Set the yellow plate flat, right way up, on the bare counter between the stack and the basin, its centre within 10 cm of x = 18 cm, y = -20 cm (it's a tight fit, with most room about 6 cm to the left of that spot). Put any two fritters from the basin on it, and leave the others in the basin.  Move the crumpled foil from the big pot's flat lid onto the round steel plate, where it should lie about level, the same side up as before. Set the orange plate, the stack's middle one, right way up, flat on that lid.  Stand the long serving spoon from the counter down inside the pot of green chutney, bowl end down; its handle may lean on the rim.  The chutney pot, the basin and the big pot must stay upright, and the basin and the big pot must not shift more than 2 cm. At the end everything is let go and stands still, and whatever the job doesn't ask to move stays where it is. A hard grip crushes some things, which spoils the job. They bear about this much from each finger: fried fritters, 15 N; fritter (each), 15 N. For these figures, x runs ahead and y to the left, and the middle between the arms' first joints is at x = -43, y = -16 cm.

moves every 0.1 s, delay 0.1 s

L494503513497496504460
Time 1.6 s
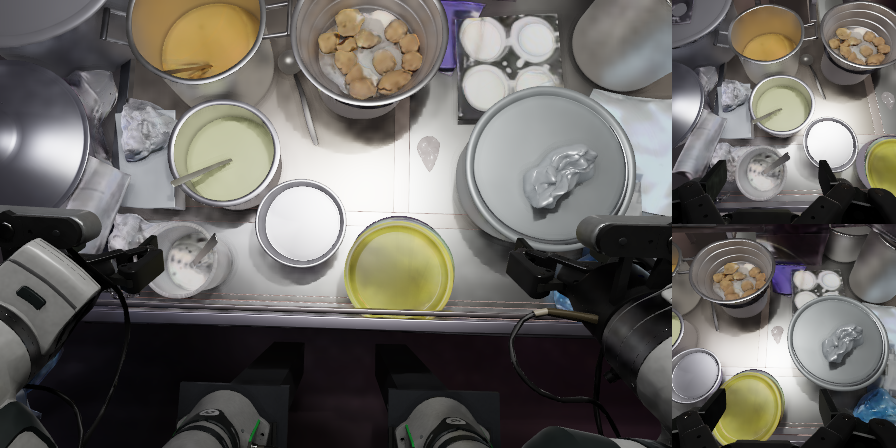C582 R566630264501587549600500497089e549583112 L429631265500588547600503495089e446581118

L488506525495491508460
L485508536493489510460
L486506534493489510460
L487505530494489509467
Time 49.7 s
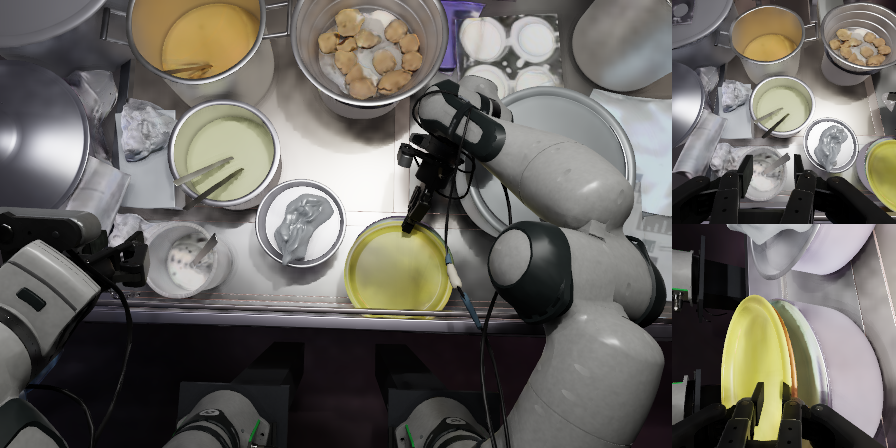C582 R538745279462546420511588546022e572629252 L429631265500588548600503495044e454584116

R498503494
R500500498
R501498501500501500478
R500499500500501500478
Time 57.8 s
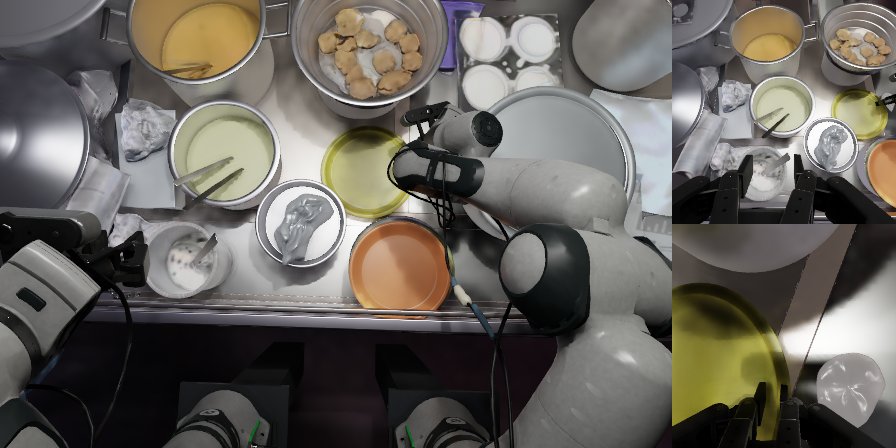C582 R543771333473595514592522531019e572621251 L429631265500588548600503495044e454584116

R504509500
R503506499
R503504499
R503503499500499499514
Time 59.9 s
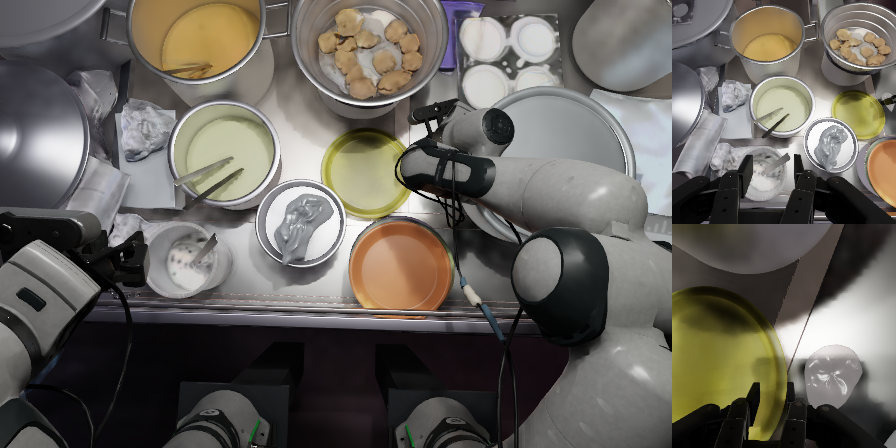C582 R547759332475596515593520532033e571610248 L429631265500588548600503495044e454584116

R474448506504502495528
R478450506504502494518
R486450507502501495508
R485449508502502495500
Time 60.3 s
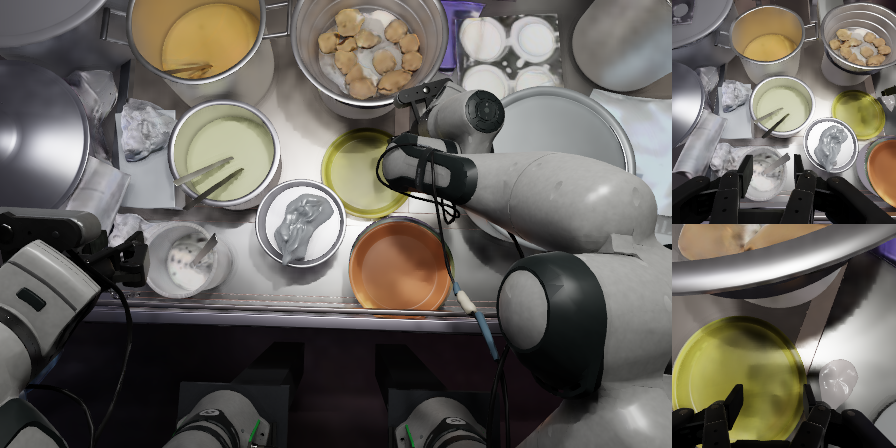C582 R536733336483596521595510531062e560592241 L429631265500588548600503495044e454584116

R484449510501502497500
R485450510501502498500
R485455516501502498500
R483458521502503498500
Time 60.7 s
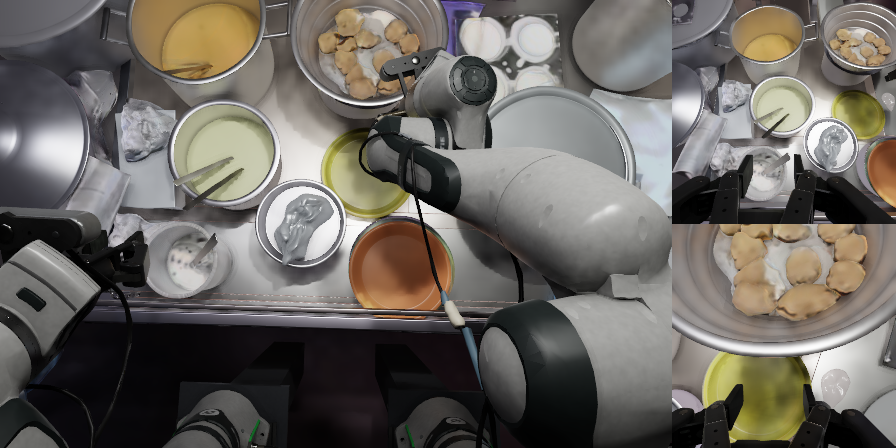C582 R531714341486596524596507528062e553583235 L429631265500588548600503495044e454584116

R479478525
R481493526501501498500
R486507529
R482511529
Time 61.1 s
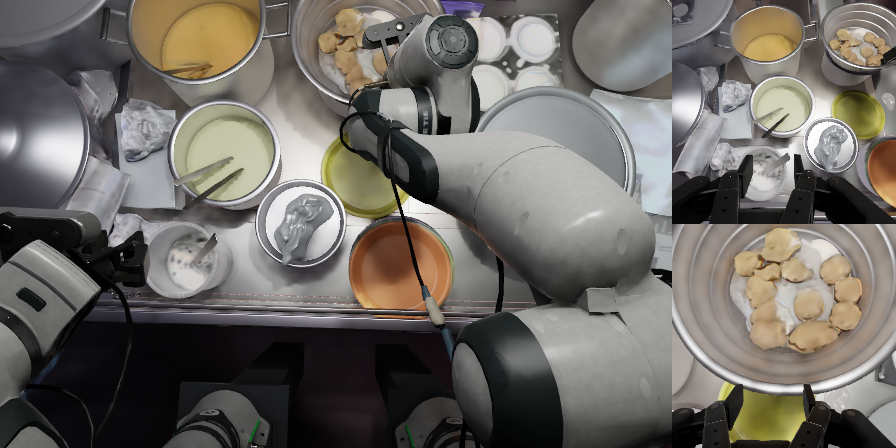C582 R522708351489596526596504526062e547584236 L429631265500588548600503495044e454584116

R482513528501500499500
R485514529
R485517527502500499500
R484517527
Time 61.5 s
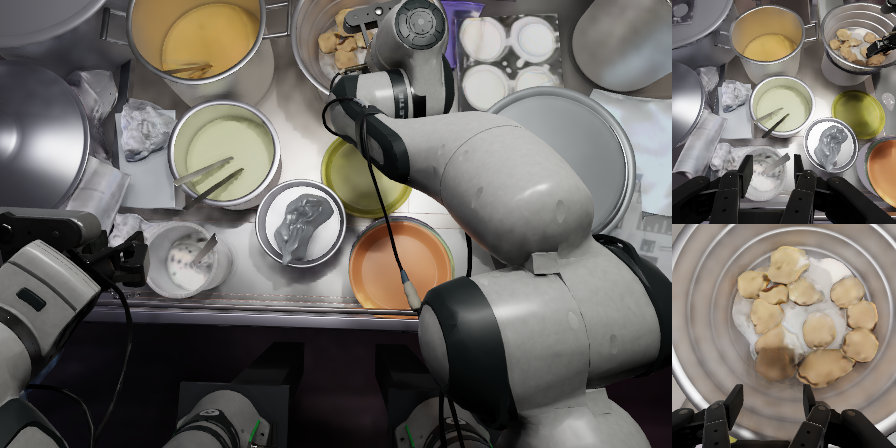C582 R514714362489595528596503526062e543595243 L429631265500588548600503495044e454584116

R485519527502500499500
R485520526502499499500
R487520523
R490516519501500499500
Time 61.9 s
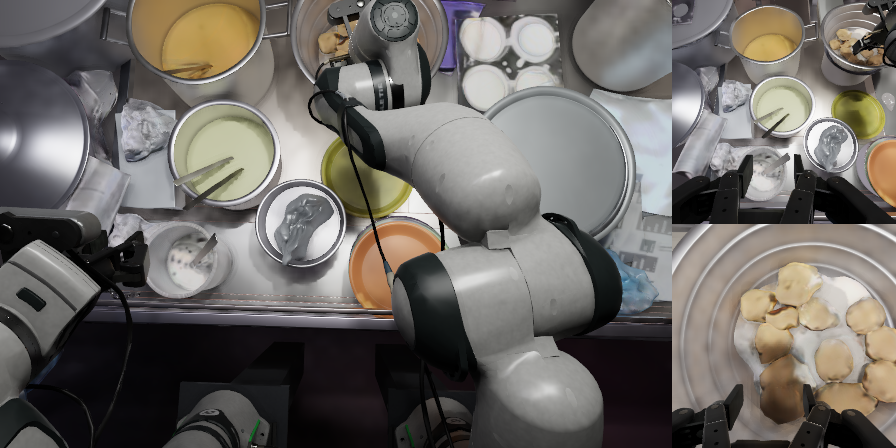C582 R507722372489595530596502527062e539607249 L429631265500588548600503495044e454584116

R493512516
R496507509
R497507508501500499500
R498506508
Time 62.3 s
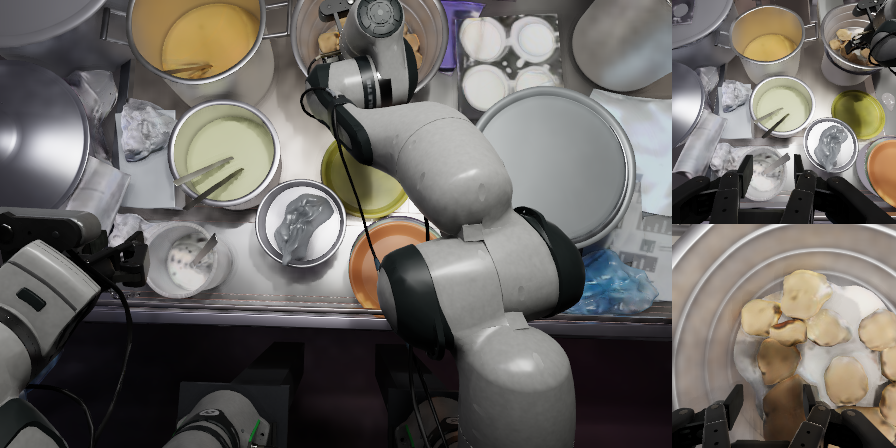C582 R505725376490595531596501527062e537615252 L429631265500588548600503495044e454584116

R496508508
R497508507
R499505507501500499500
R499505506
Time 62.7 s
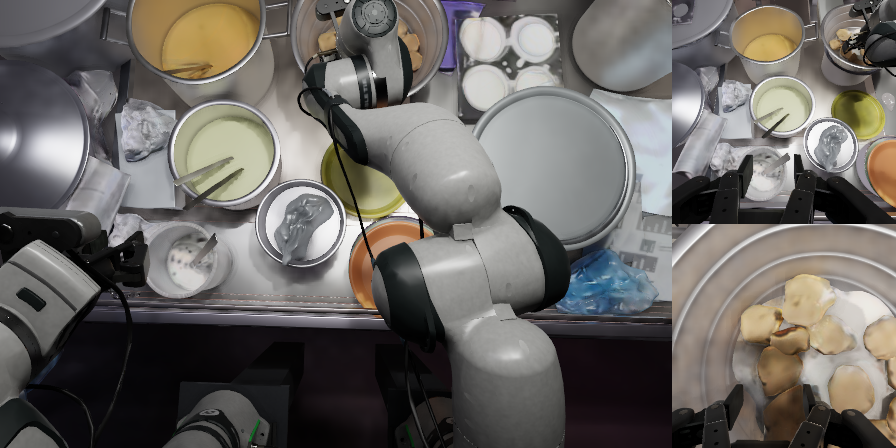C582 R503728379490594532596501527062e535620252 L429631265500588548600503495044e454584116

R497506505
R498506506
R500504504
R501502502
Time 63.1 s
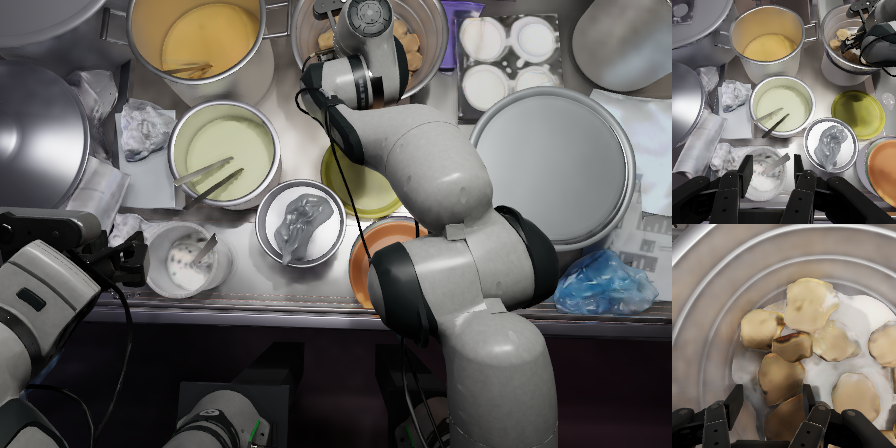C582 R502730380490594532596500528062e535623253 L429631265500588548600503495044e454584116

hold
hold
R501502503
R501504505
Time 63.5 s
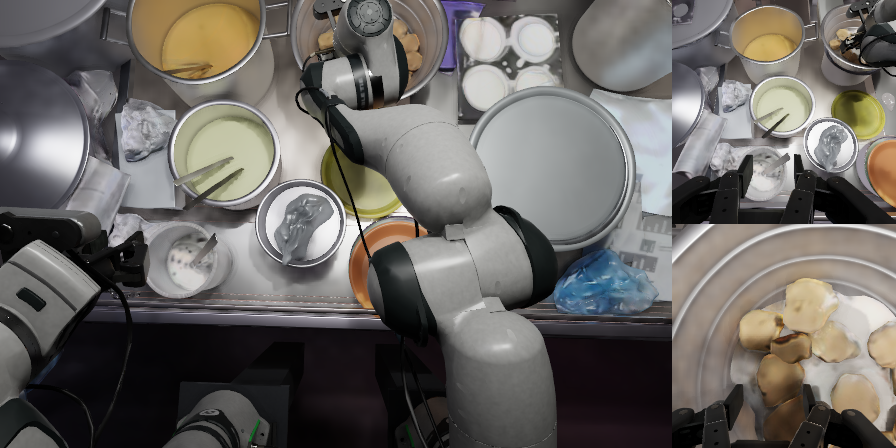C582 R502730381491594532596500527062e535625253 L429631265500588548600503495044e454584116

R501505505
R501505505
R501504506
R500503505
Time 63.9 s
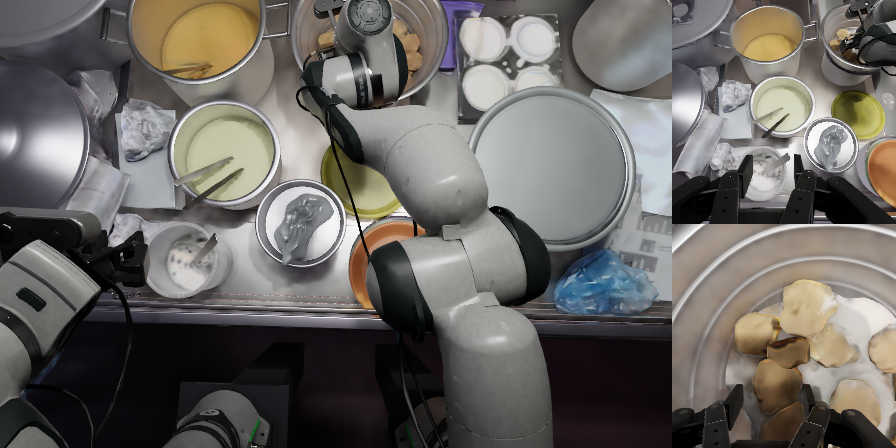C582 R503732383491594532596500527062e535628254 L429631265500588548600503495044e454584116

R500505504
R500505504
R500505504
R500506502
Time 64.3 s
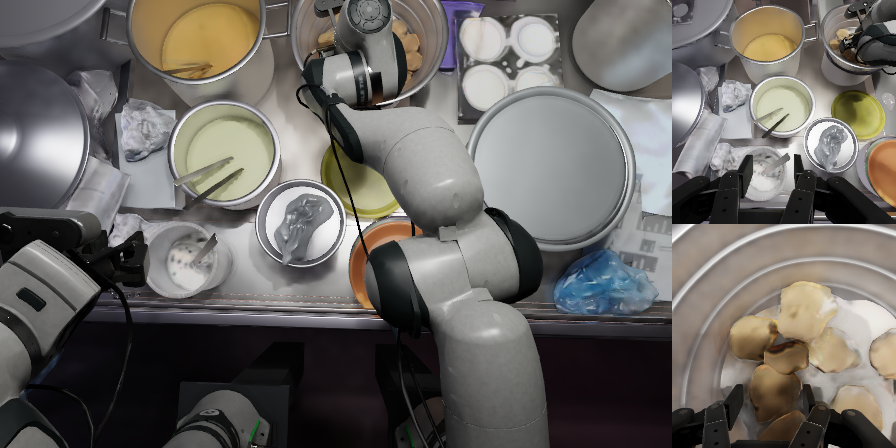C582 R503734384491594532596500527062e534632254 L429631265500588548600503495044e454584116

R500506501
R500506501
R500506501
R499507500
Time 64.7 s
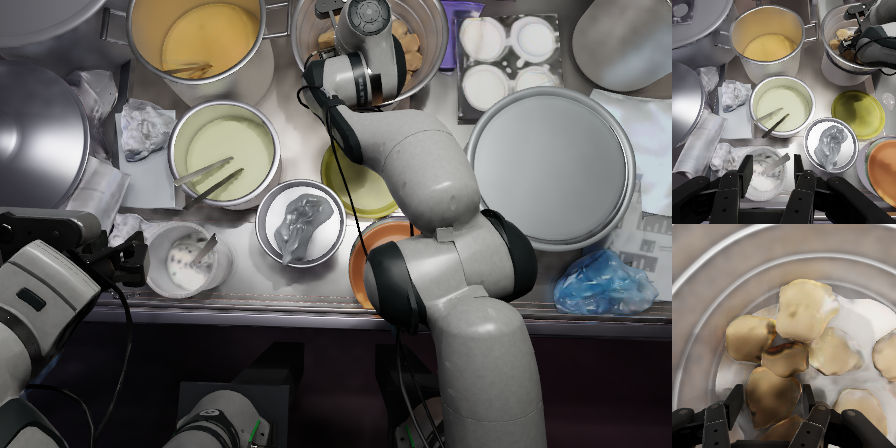C582 R503736384491594532596500527062e534635254 L429631265500588548600503495044e454584116

R499506500
R499505501
R500505501
R500505500
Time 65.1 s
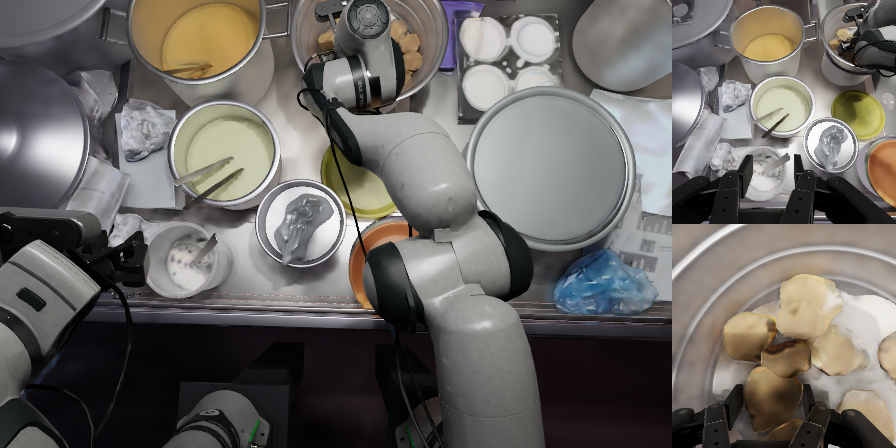C582 R503738384491594532596500527062e534638254 L429631265500588548600503495044e454584116

R500505500
R500503501
R500504501
R500505500
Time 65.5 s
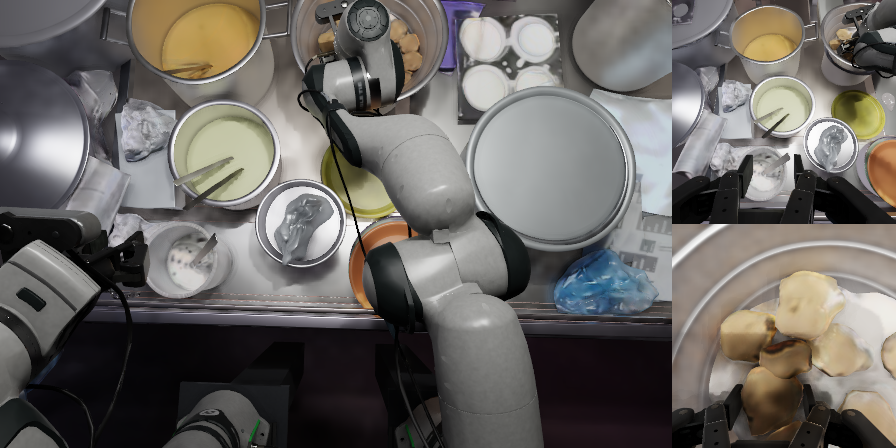C582 R503740384491594532596500527062e534639254 L429631265500588548600503495044e454584116

R500505500
R500507499
R500500500
R500500500
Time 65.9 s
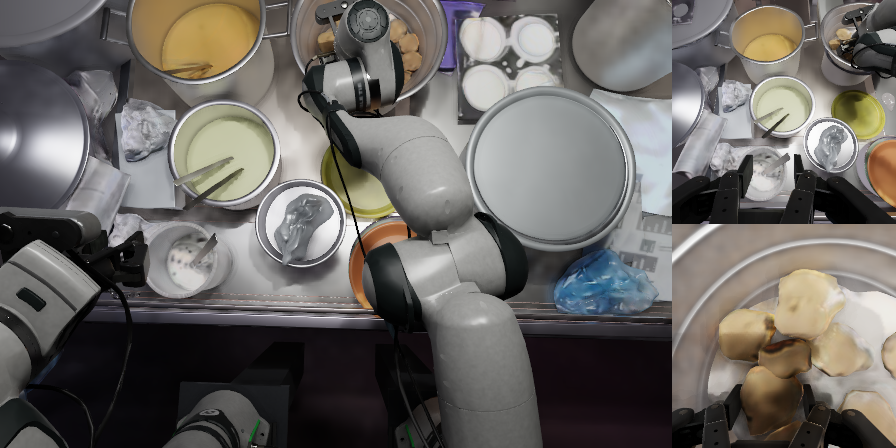C582 R503740385491594533596500527062e534641254 L429631265500588548600503495044e454584116

hold
hold
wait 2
R500498500
R500496500
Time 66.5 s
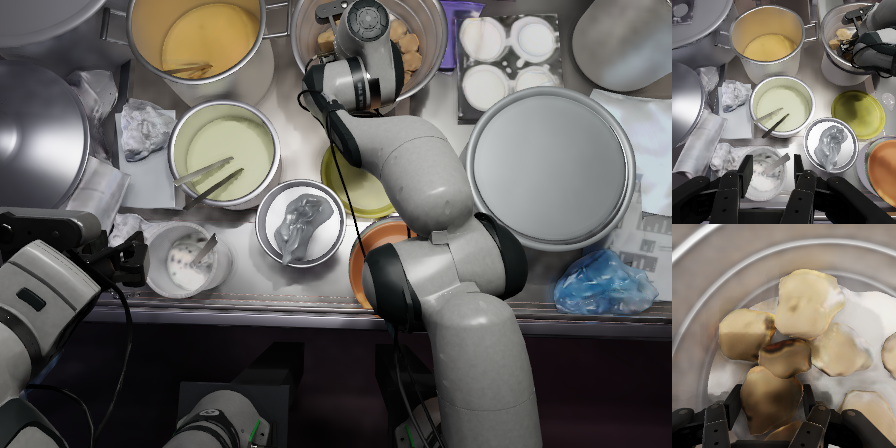C582 R503740385491594532596500527062e534641254 L429631265500588548600503495044e454584116

R500496500500500500490
R500498499500500500490
R501500498500500500493
R501501499
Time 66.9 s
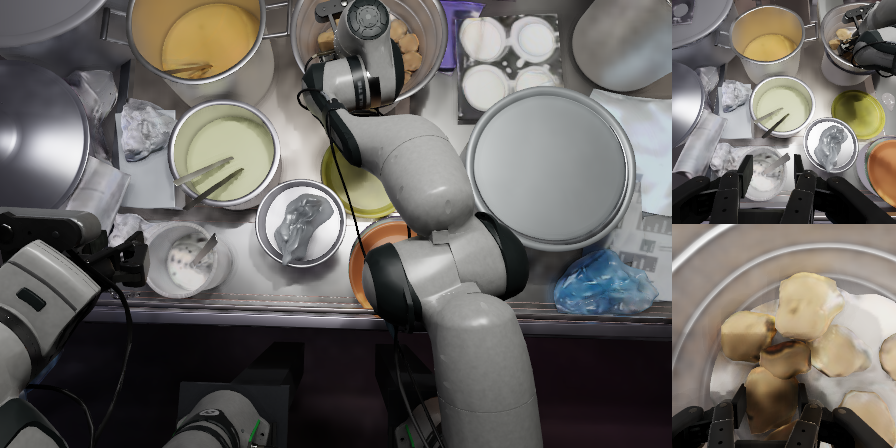C582 R503739385491594532596500527051e534640254 L429631265500588548600503495044e454584116

hold
hold
hold
R500500499500500500506
R500500499500500500506
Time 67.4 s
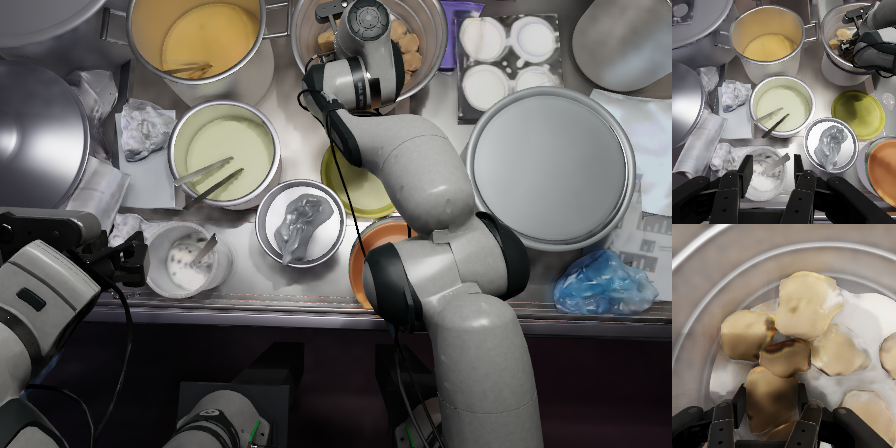C582 R503740385491594532596500527053e534639254 L429631265500588548600503495044e454584116

hold
R500498502
R500499501500500500494
R500500500500500500494
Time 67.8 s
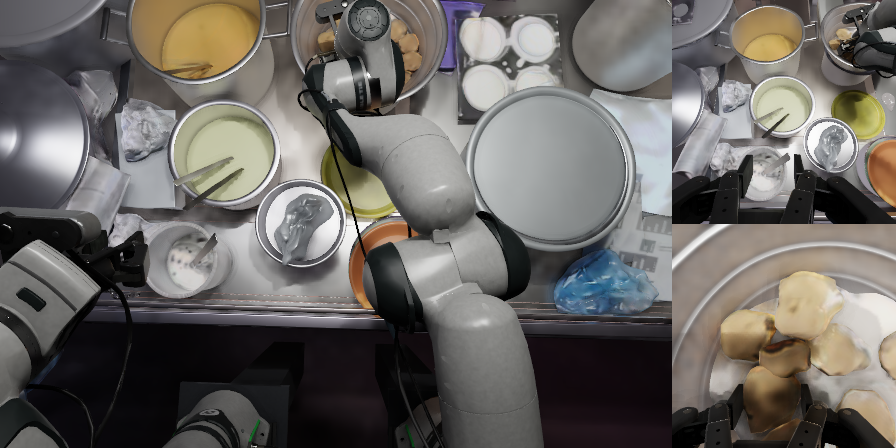C582 R503739385491594532596500527056e534639254 L429631265500588548600503495044e454584116

hold
hold
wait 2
R500500499500500500506
R500501499500500500506
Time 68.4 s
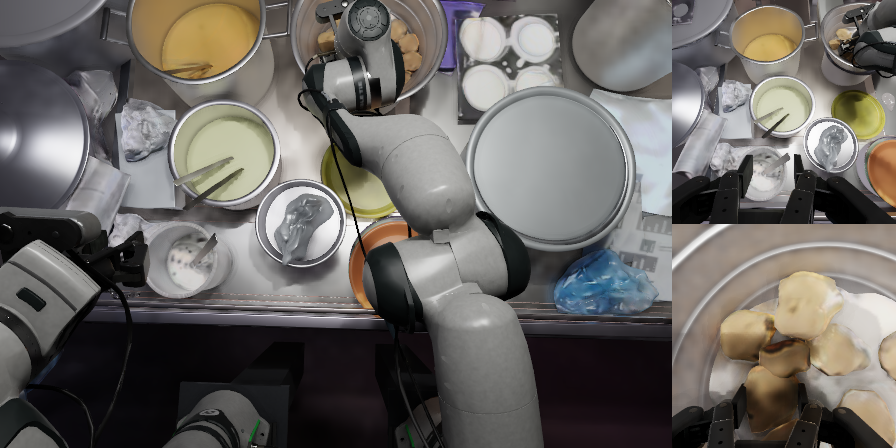C582 R503740385491594532596500527053e534639254 L429631265500588548600503495044e454584116

R500500500
R500498502
R500499501500500500494
R500501500500500500493
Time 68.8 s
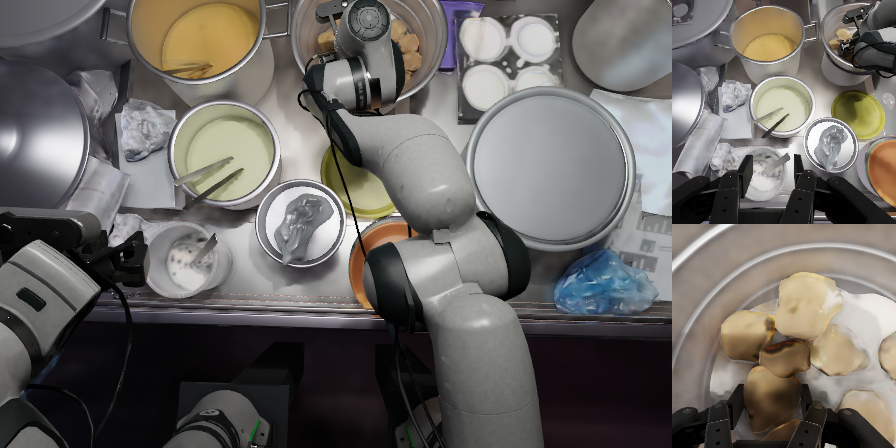C582 R503739385491594533596500527056e534639254 L429631265500588548600503495044e454584116

R500501500500500500495
hold
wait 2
R500479498
R501458496
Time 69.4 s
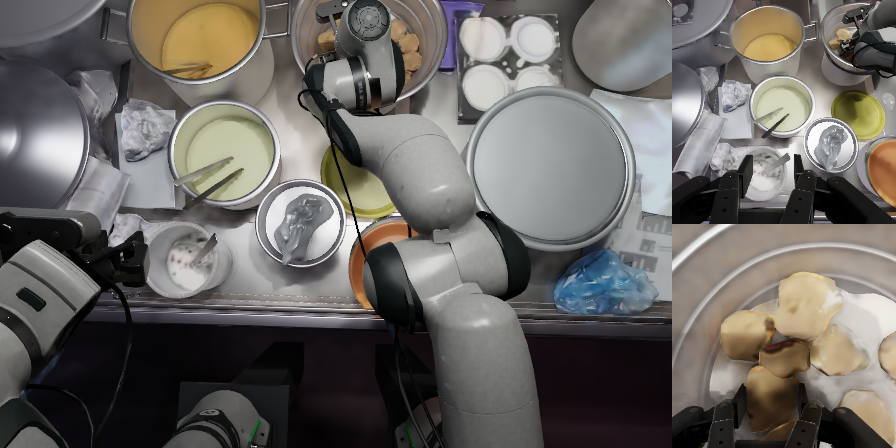C582 R503738385491594533596500528051e534634253 L429631265500588548600503495044e454584116

R503443490
R505447484
R503476488
R500495495
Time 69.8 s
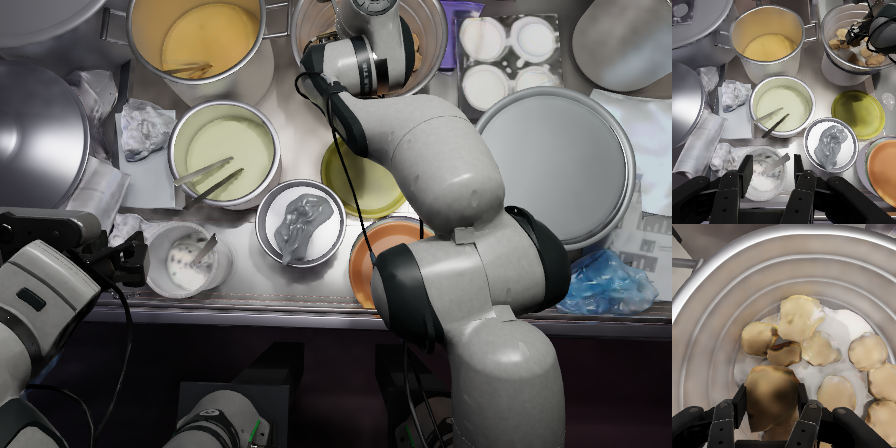C582 R504717381491594532596500528051e535618252 L429631265500588548600503495044e454584116

R499506500
hold
R500496501
R500497500
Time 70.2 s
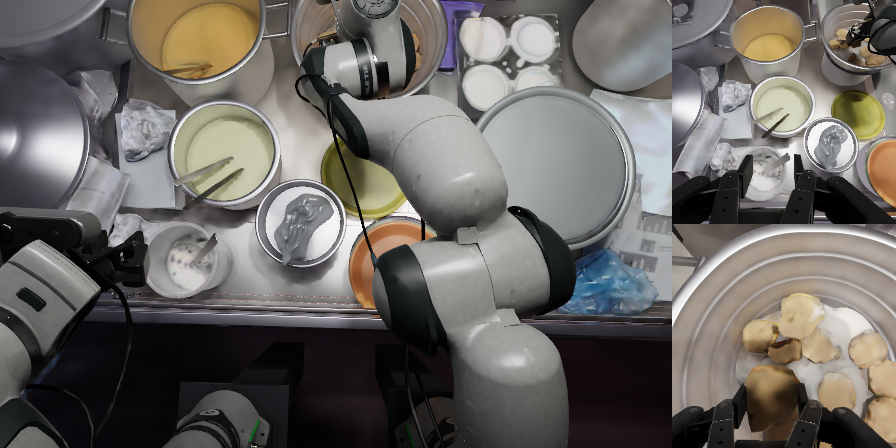C582 R504718381491594533596500527051e536616252 L429631265500588548600503495044e454584116

hold
hold
hold
R502489485
R503478469
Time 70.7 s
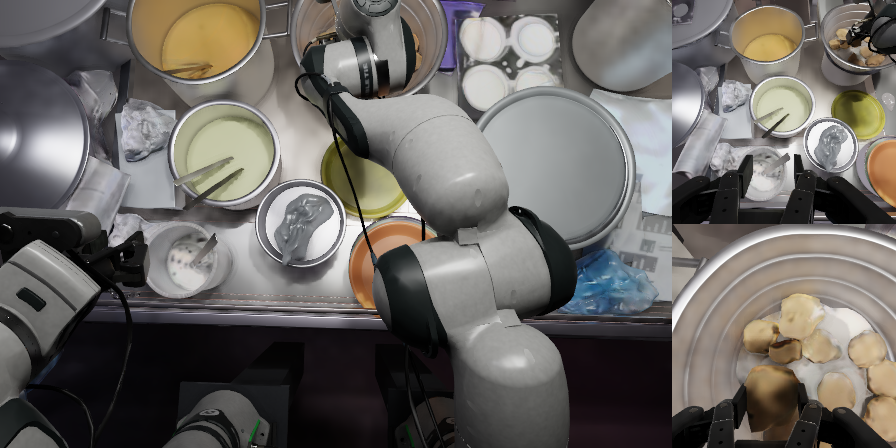C582 R504718380491594532596500527051e536611250 L429631265500588548600503495044e454584116

R504475461499500500500
R503481465
R504491470
R503491469
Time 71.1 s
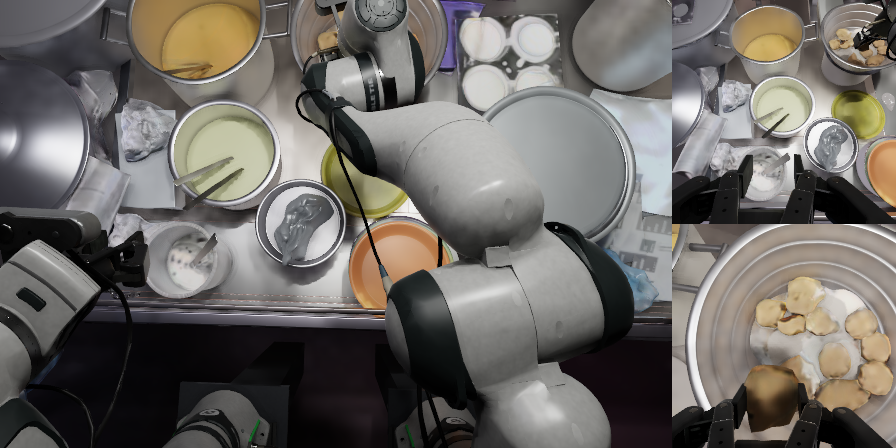C582 R505709366491594531596500528051e537595243 L429631265500588548600503495044e454584116

R503490466500502500500
R503491467
R504495467501502500500
R504497467
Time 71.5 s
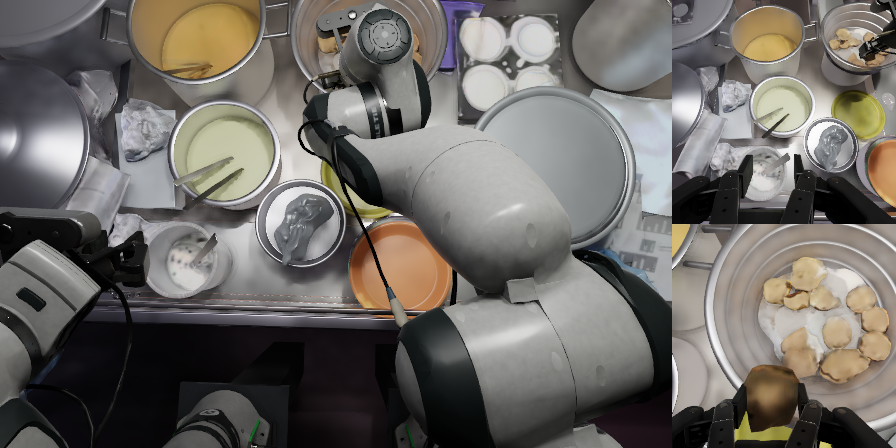C582 R506706352491594532597501525051e538584235 L429631265500588548600503495044e454584116

R504500466501502500500
R503503467501503500500
R504510470501503500500
R503516472501503500500
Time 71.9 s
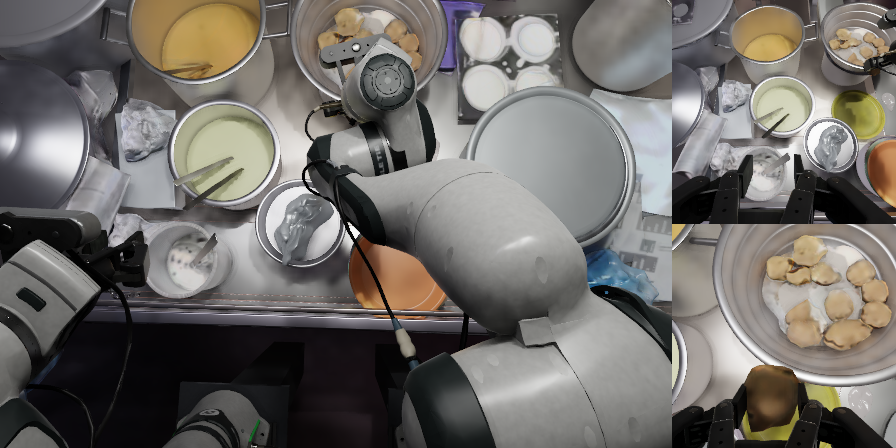C582 R507707338492594533597501522051e537578229 L429631265500588548600503495044e454584116

R503523478
R502526483501502499500
R502530490
R501531494501502500500
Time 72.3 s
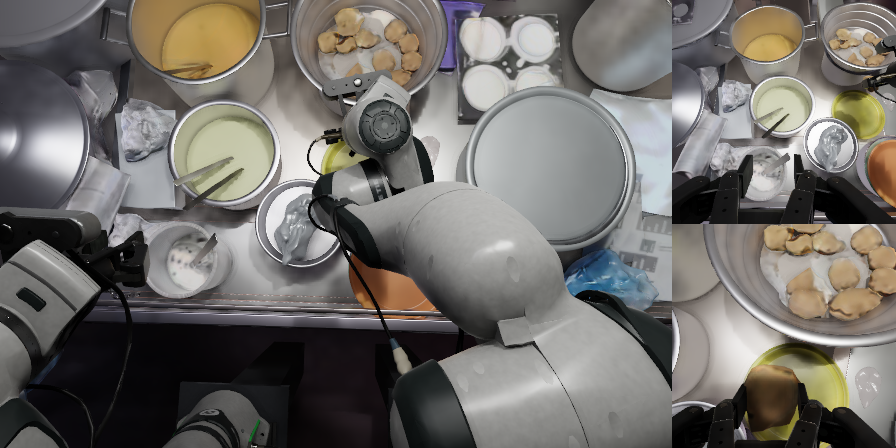C582 R507718330493594533598500520051e535579230 L429631265500588548600503495044e454584116

R501532496
R502531496501502499500
R501531496500502499500
R499531497501502500500
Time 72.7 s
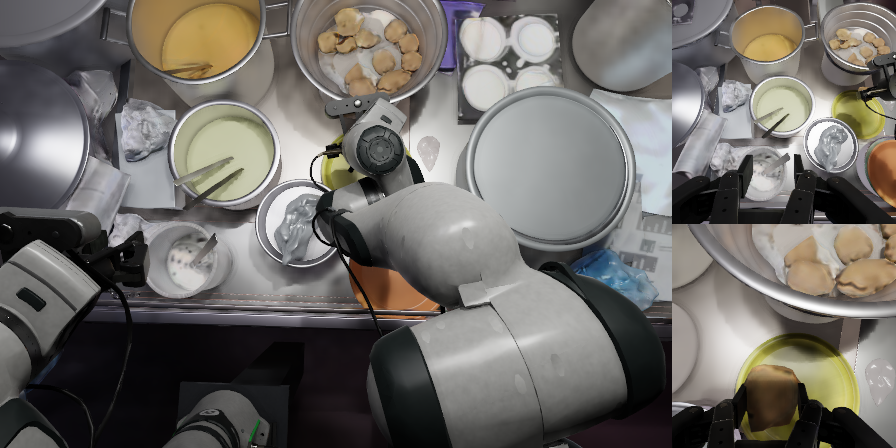C582 R507732327494594533598500517051e531587236 L429631265500588548600503495044e454584116

R502532499501502500500
R504533500501502500500
R501532501
R501531503
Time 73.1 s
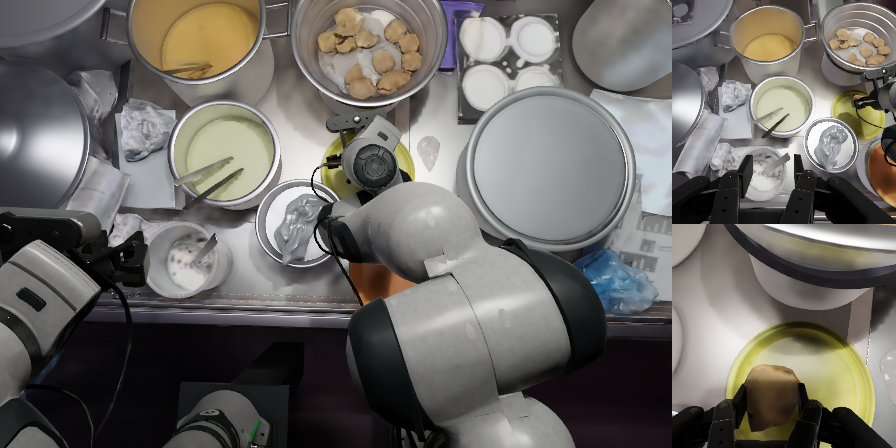C582 R507746325494594534599501515051e527597241 L429631265500588548600503495044e454584116

R502532504
R503533506
R503532508
R503529508
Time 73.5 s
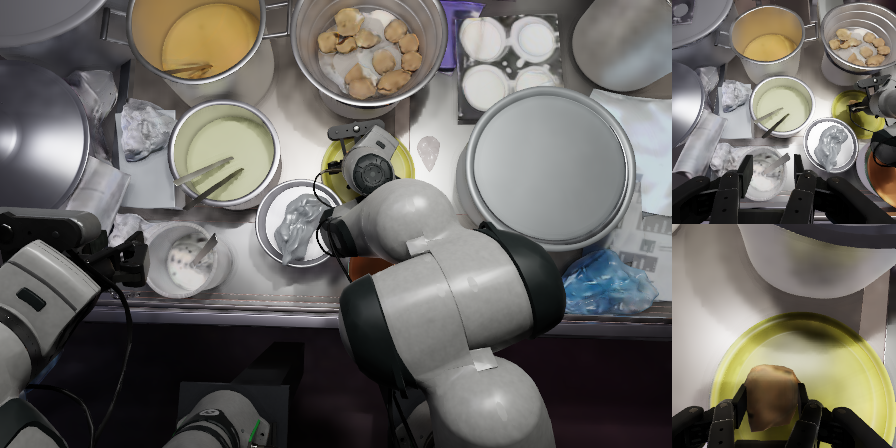C582 R508760326494594534599500515051e526607246 L429631265500588548600503495044e454584116

R501518506
R501514505
R501513504
R502515504
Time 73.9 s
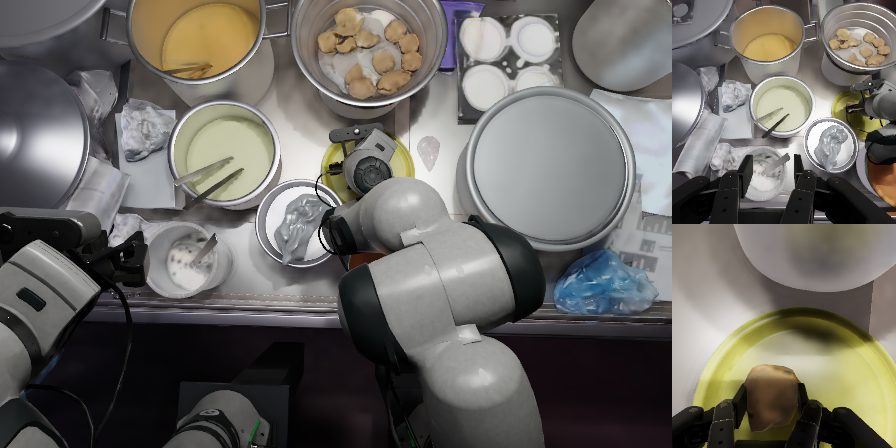C582 R509767328494594534599500515051e526615249 L429631265500588548600503495044e454584116

R502513504
R501508504
R501507503
R501507502
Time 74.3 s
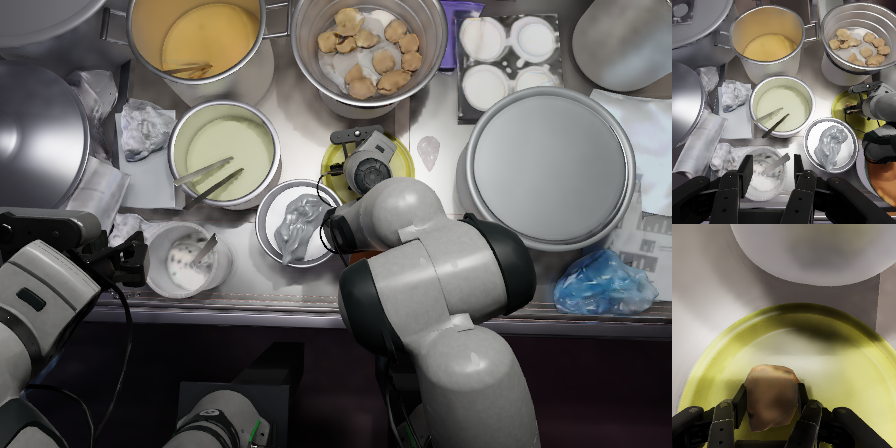C582 R509771328494594534599501515051e526619250 L429631265500588548600503495044e454584116

R501507502
R501507502
R501505501
R501502502500501499511
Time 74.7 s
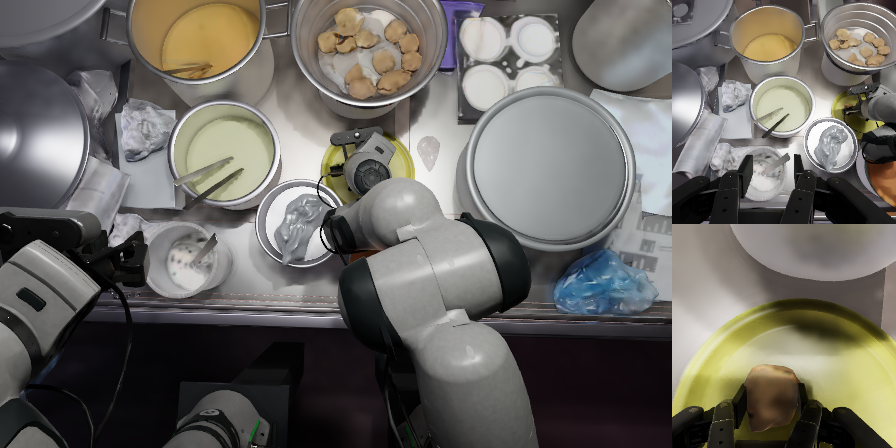C582 R509774328494594534599501515051e526621250 L429631265500588548600503495044e454584116

R501500502500501499511
R500500502500500499508
hold
R503500501
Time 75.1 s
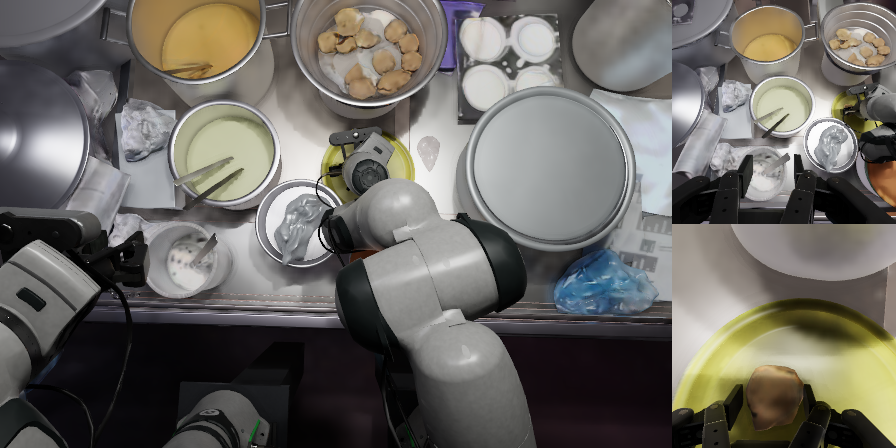C582 R509774329495594534599500514062e525622250 L429631265500588548600503495044e454584116

hold
hold
hold
R500478500
R500455500
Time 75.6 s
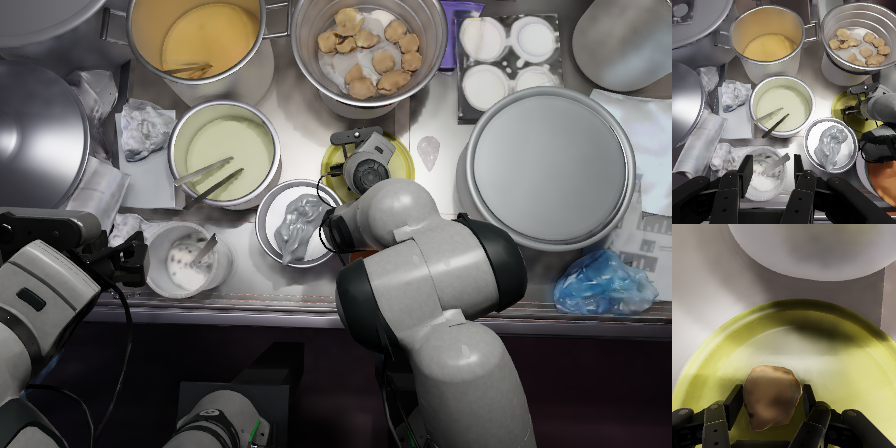C582 R509772329495594534599500515062e525617249 L429631265500588548600503495044e454584116

R502440499501501500500
R504443497501502499500
R505450499501503499500
R504449500501503499500
